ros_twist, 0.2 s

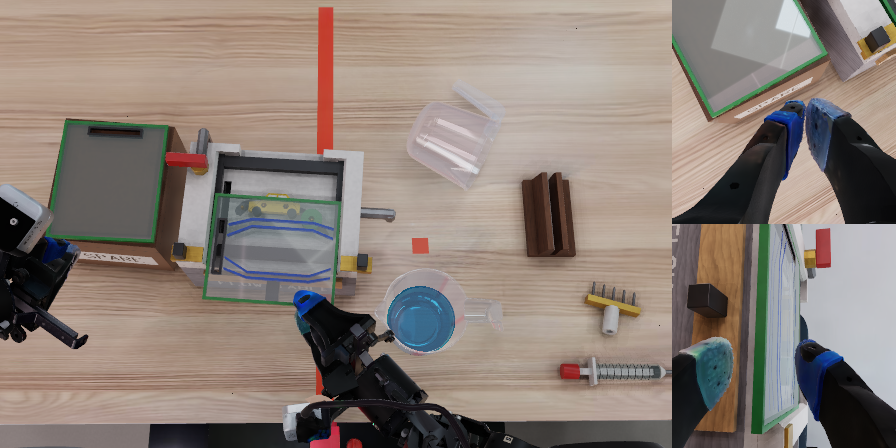R 198 22 116, 74 66 -14, 20 -1 98, 31. L 229 233 209, 56 -36 -74, -55 -83 -1, 3. Camera 44 -13 896, 29 0 -96, -1 -100 0

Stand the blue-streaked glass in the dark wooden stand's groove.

right_twist: {linear: {x: 0.036, y: 0.035, z: 0.003}, angular: {x: 0.00, y: 0.00, z: 0.00}}
right_gripper: {position: 0.030}
left_twist: {linear: {x: 0.000, y: 0.000, z: 0.000}, angular: {x: 0.00, y: 0.00, z: 0.00}}
left_gripper: {position: 0.003}
